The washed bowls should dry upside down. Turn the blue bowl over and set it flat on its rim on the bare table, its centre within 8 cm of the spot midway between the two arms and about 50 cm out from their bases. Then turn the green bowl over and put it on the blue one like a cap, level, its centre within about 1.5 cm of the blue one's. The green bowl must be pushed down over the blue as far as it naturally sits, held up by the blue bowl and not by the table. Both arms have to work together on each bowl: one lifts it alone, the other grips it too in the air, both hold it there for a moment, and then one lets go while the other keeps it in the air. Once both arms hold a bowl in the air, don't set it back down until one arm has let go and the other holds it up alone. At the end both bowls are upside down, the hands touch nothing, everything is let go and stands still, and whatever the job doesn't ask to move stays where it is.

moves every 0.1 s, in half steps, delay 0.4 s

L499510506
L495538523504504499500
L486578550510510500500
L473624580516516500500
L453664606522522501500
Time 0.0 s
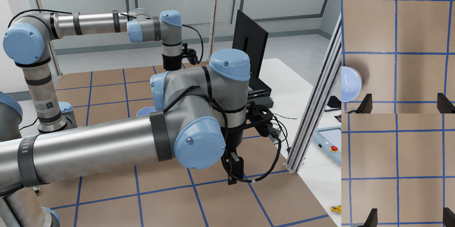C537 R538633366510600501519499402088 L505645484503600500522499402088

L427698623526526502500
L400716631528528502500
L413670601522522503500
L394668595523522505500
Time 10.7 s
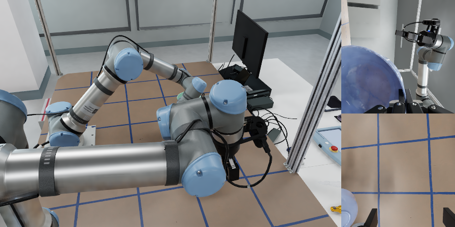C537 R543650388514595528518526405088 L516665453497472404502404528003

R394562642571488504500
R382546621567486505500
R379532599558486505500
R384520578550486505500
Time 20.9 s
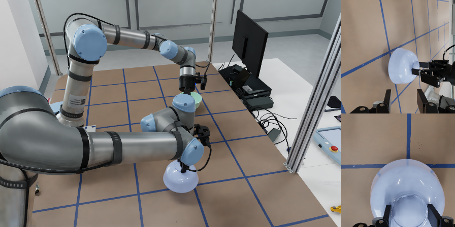C537 R513699430500600501521501402053 L519674485496561421497421439038

R498526500 L503504521523500497500
R498524500 L502502519521500499500
R498522500 L503502515519500498500
R498520498 L501502513516500500500
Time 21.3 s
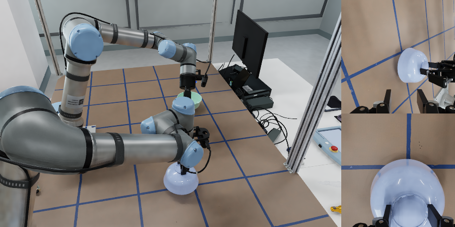C537 R513703430500600500521500402053 L520676489496571429497429429038

R498518498 L501502513515500499500
R498518498 L502500511515500499500
R498516498 L502500511513500499500
R498516498 L502500511513500499500
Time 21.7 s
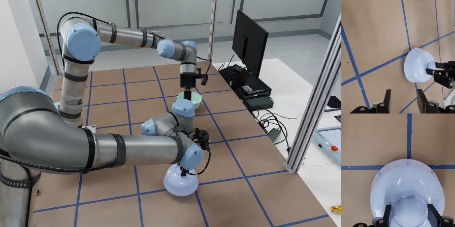C537 R513705430500600500521500402053 L520676491497577436496436423038

R498516498 L502500509511500498500
R498514498 L502500509511500498500
R498514498 L502500509511500498500
R498514498 L502500509511500498500
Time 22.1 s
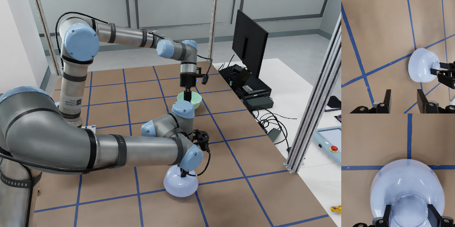C537 R513706430500600500521500402053 L521677492497580440496440420038

R498514498 L500500508510500500500
R498514498 L500500508510500500500
R498514498 L500500508510500500500
R498514498 L503498507511500498500
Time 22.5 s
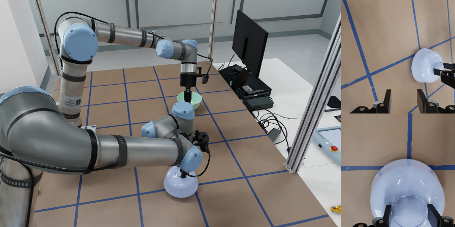C537 R513707430500600500521500402053 L521677494497583444496444417038

R498514498 L503498507511500498500
R498512498 L501498506509500498500
R498510498 L501498504
R498508498
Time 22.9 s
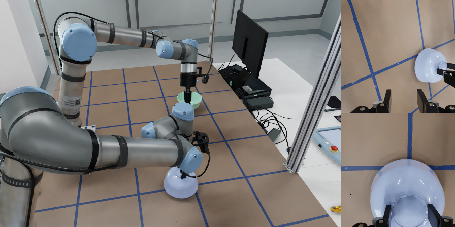C537 R513708430500600500521500402053 L521678495497585447496447415038

R498508498
R498506498
R498506498 L500496500
L500496500
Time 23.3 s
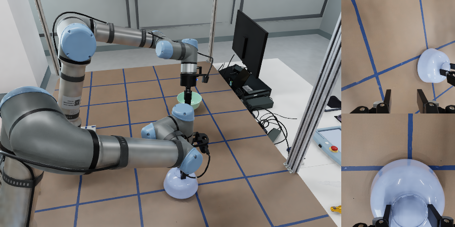C537 R513709430500600500521500402053 L521678495497587450496450413038

hold
hold
hold
hold
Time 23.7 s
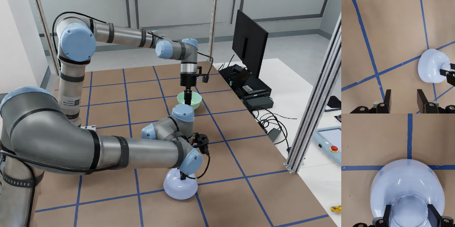C537 R512710430500600500521500402053 L521678496497587451496451413038

hold
R502502500
R502504500
R500506500
R500508500
R500508500
R500508500
R500508500
R500510500
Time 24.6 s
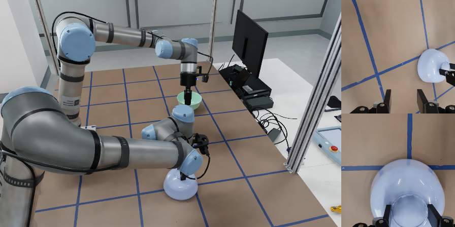C537 R512711430500600500521500402053 L521678495498587451496451413038

R500510500
R500510500
R498510500
R500500500
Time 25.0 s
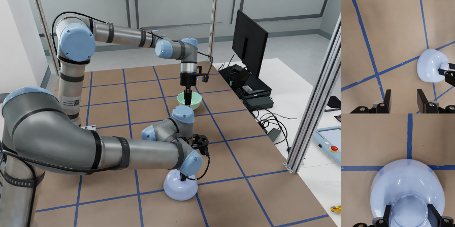C537 R512711430500600500521500402053 L521678495498587451496451413038

hold
R498498500
R498496500
R500494500
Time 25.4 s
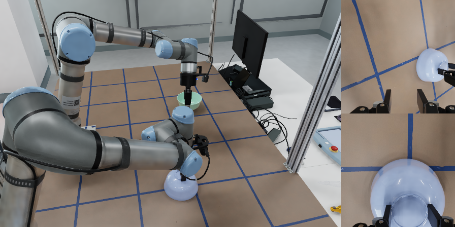C537 R513712430501600500521500402053 L521678495498587451496451413038

R500494500
R500494500
R502496500
R502496500
R502496500500500498514
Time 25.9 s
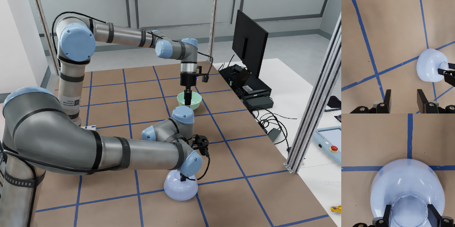C537 R512712430500600500521500402053 L521678495498587451496451413038

R502496502500500498512
R500496502500500498512
R500498502500500498512
R500500502500500500510
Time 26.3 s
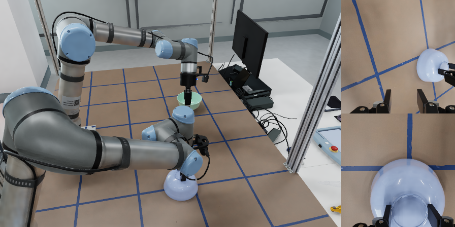C537 R512712430500600500521500402053 L521678495498587451496451413038

hold
hold
hold
hold
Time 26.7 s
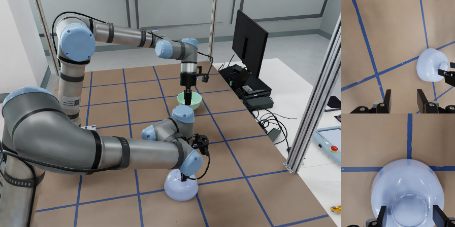C537 R513711430501600500521500402065 L521678495498587451496451413038

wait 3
R500478500513500499500
R502454500525500500500
R504434501540500497500
R503422503550500497500
R503418503559500495500
R503418503561500495500
R505416503563500494500
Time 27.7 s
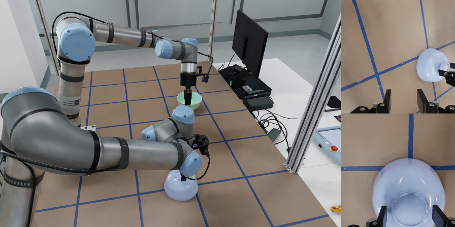C537 R513710430500600504521504402064 L521678495498587451496451413038

R505416503565500494500
R506416501565500494500
R506416501565500494500
R506416501565500494500
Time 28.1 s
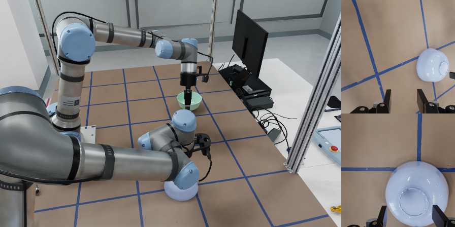C537 R513701431501597526521525405064 L521678495498587451496451413038

R506416501565498494500
R506416501565498494500
R506416499565498494500
R506414499565500494500
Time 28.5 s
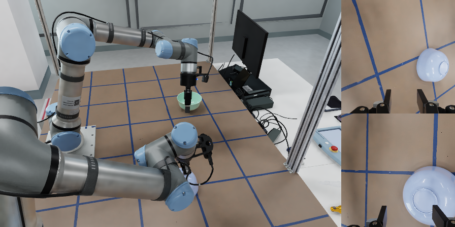C537 R514691431503586551521549415064 L521678495498587451496451413038

R506414499564500496500
R504434499548500497500
R500454498533500497500
R498476498519500498500
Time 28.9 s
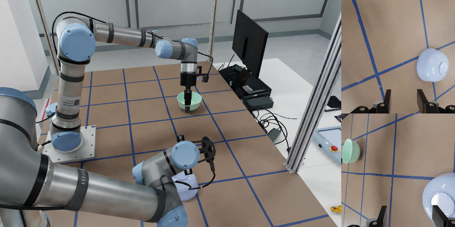C537 R515682432504569572522570432064 L521678495498587451496451413038

R498488498509500498500
R498494498
hold
hold
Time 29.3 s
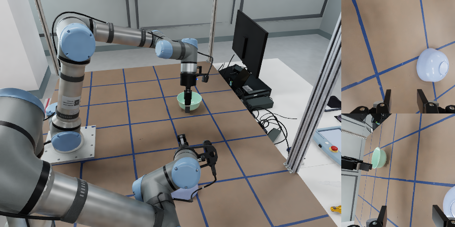C537 R515674432504552585523582448064 L521678495498587451496451413038

hold
hold
hold
hold
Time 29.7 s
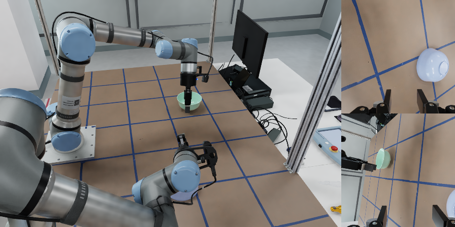C537 R515673431505550587524584451064 L521678495498587451496451413038

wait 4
L501510513504502501500
L510536547516504500500
L520572601537506498500
L535608662559506495500
L544630719579506494500
L536606685567504495500
L538602712575502495500
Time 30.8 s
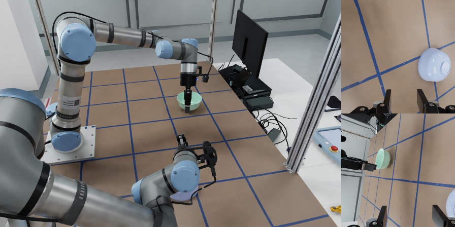C537 R515672431505550587524584450064 L521679497497588453495453412038

L535590723579498496500
L533578733583496494500
L528562720579494496500
L519542677564492496500
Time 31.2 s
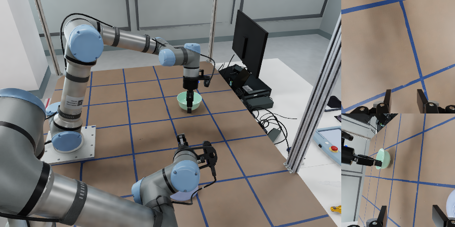C537 R515672431505550587524584450064 L526692518498598478492478403038

L512524620544494498500
L504514571527496498500
L502508535515498499500
L500504516506498499500
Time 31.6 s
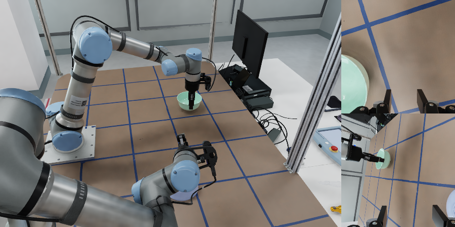C537 R515672431505550587524584451064 L530702545501599511492511401038

L501504506
hold
hold
hold
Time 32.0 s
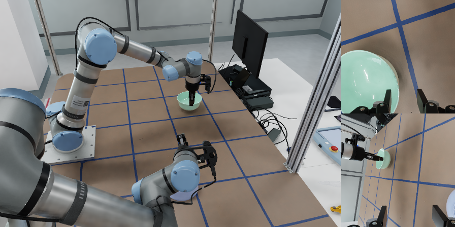C537 R515672431505550587524584451064 L531704556501597525495525403038

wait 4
L496508507500502500494
L493516513500502500494
L490522518500502502494
L489532520
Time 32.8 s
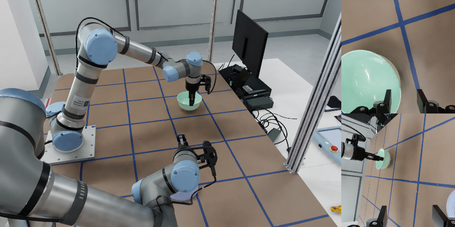C537 R515672431505550587524584451064 L531705557501597526495526404038

L489536520
L492536517
L494540515
L497542514
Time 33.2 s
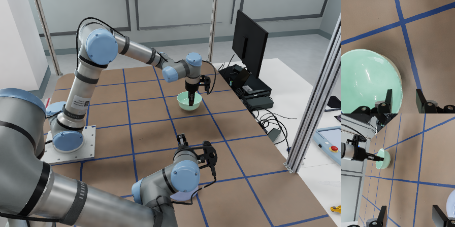C537 R515672431505550587524584451064 L530706558501597526495526404034

L499540512
L500536510
L500530508
L501524506
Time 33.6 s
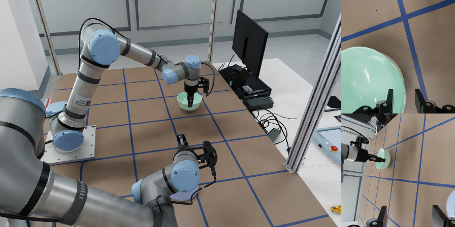C537 R515672431505550587524584451064 L529710560501597526494526403032

L499518504500500500468
L499512504500500500468
L500508502500500500468
L500504502
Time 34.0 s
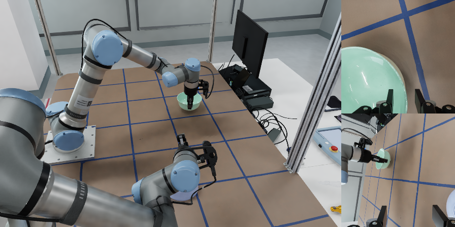C537 R515672431505550587524584451064 L529715561501597526494526403032

L500502502500500500478
L500502500500500500493
L498462481492500500500
L496424462482500500500
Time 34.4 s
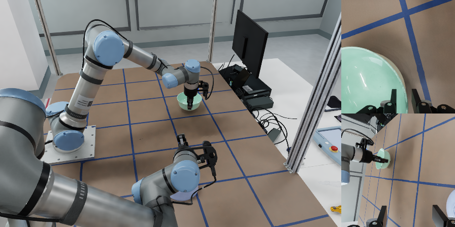C537 R515672431505550587524584451064 L529717562501597526494526403015

L494390437469500501500
L492364418459498501497
L490358399452498501497
L487356388448498502497
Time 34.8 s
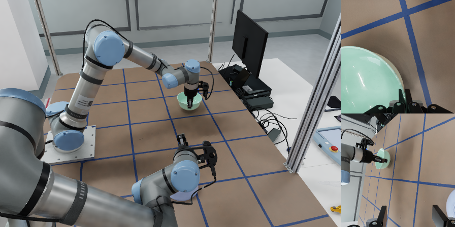C537 R515672431505550587524584451064 L529716561500597525494524403003

L490388411459500501497
L488390407459500501497
L487390403457500500497
L488382391452500501497
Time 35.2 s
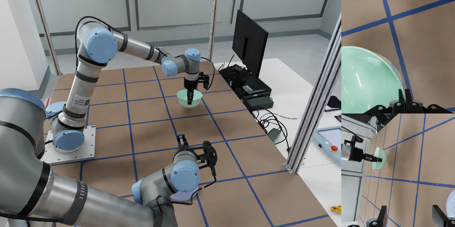C537 R515672431505550587524584451064 L528703552500600509494509401003

L486374380448498502497
L486370374446498502497
L485368369446498502497
L488396401459498501497
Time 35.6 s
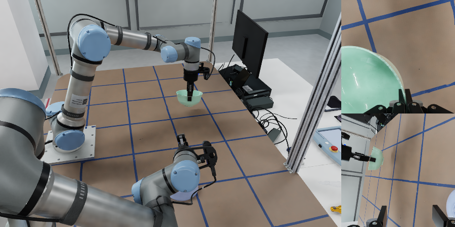C537 R515672431505550587524584451064 L527690541499600491495491401003

L491426430471500502497
L495454460484500500497
L496474481492500500497
L498484491
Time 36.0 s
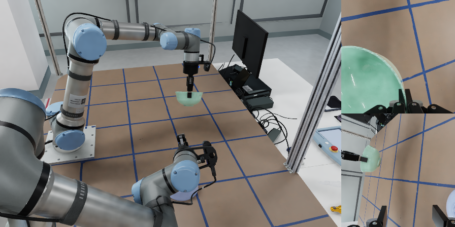C537 R515672431505550587524584451064 L525676526498595469495469405003

L499490496
L500492498
L500496500
hold
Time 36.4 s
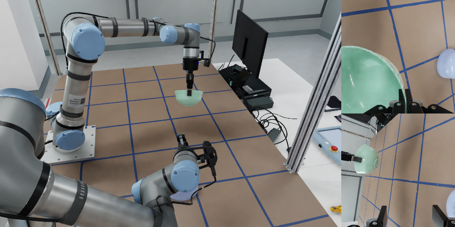C537 R515672431505550587524584451064 L524669520497592460496460408003

hold
hold
hold
hold
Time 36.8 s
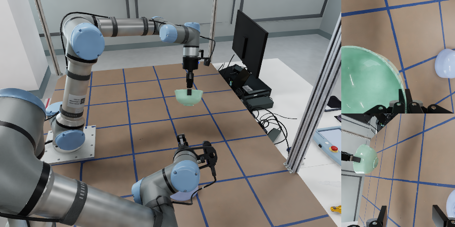C537 R515672431505550587524584451064 L524668519497591460496460409003

L497504495500502502497
L492510482493506503497
L482520463484512507497
L470532436473520512497
L457540410460528515497
L444544387447534519497
L436540366436538520497
L429532352424538519497
L427518342415534520497
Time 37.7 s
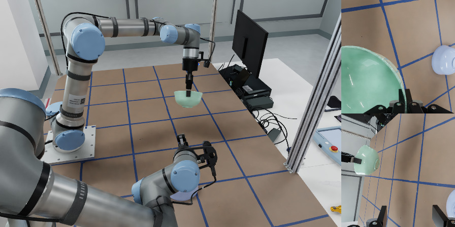C537 R515672431505550587524584451064 L522670516494589456493455411003

L431504336408530518497
L437488338403522519497
L448474342401514518497
L462462352402504517497
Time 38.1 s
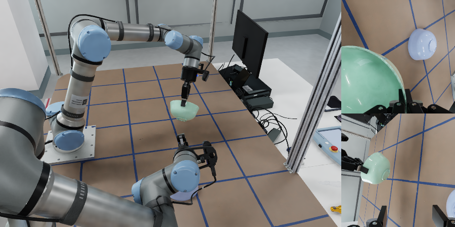C537 R515672431505550587524584451064 L515675501479575437485434427003

L480454364404494517497
L498450376410484516497
L515452391418476518497
L532456405428470518497
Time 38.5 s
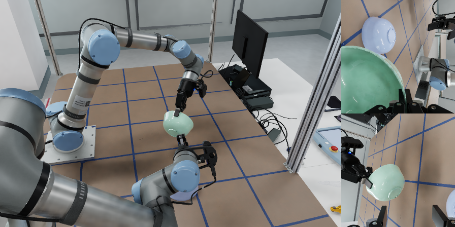C537 R515672431505550587524584451064 L507674481466543417484410460003

L543466420438466519497
L551476432448464519497
L554486443459464519497
L554494453467466519497
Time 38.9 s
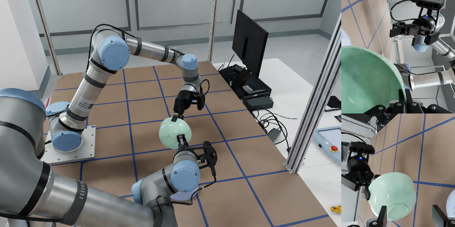C537 R515672431505550587524584451064 L505668466468506405491400496003

L550500462476470517497
L541504472482476514497
L531506480489482512497
L521506488494488509497
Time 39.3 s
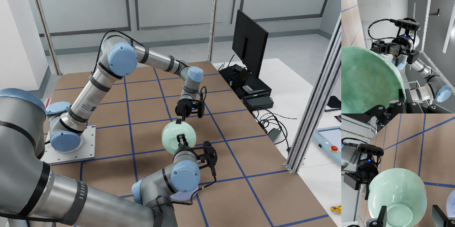C537 R515672431505550587524584451064 L510664457482482403498402519003

L512506492497494505497
L507504495
L503504497
L502504498
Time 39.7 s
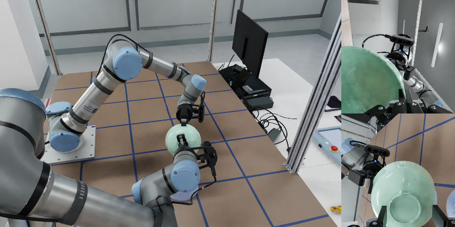C537 R515672431505550587524584451064 L515664453494473404501404527003

hold
hold
hold
hold
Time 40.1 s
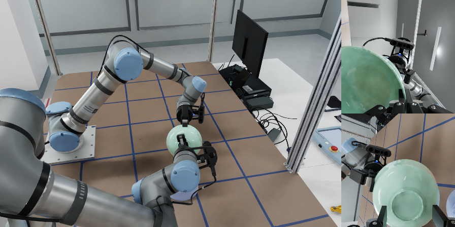C537 R515672431505550587524584451064 L516665453496472404502404528003

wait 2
R501504504
R503506507500498502500
R502506509
R502508511
R502508511
R502508511
R502506509500498502500
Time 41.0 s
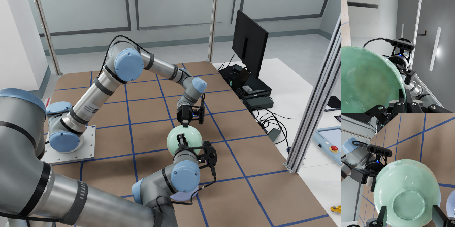C537 R515673432505550587524584451064 L516665453496472404502404528003

R502506509
R502506509
R500506508
R501506506
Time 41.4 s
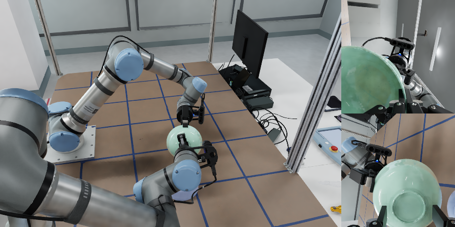C537 R515673433504550587524584451064 L516665453496472404502404528003

R501506506
R501506506
R501506506
R501506506
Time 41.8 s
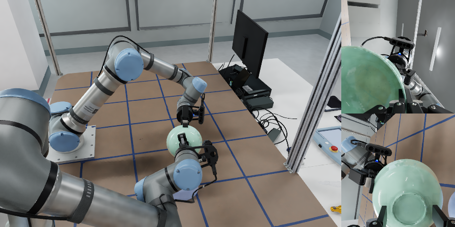C537 R515674434503550587524584451064 L516665453496472404502404528003

R503506507
R503506507
R503504507
R501504506
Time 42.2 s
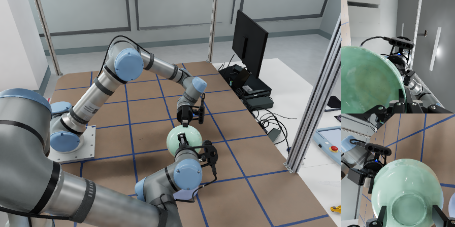C537 R515674434503550587523584451064 L516665453496472404502404528003

R501502504
R502502502500498500460
R502502502500498500460
R502502500500498500460
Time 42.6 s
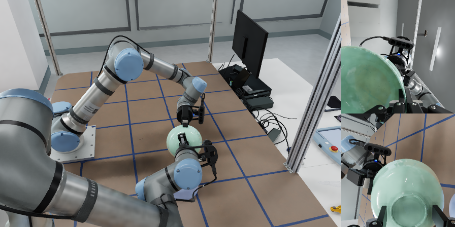C537 R516675435503550587523584451064 L516665453496472404502404528003

hold
R500502500500500502460
R500502500500500502460
R500500500500500502460
